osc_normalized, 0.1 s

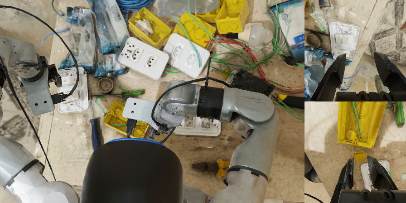R 213 -12 55, 3 16 -99, 98 -21 0, 24. L 280 260 93, -1 0 -100, -35 94 0, 50. Camera 17 -15 883, 30 2 -95, 7 -100 0

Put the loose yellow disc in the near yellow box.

[0.005, -0.003, 0.037, 0.000, 0.000, 0.000, 0.65, 0.000, 0.000, 0.000, 0.000, 0.000, 0.000, -0.21]
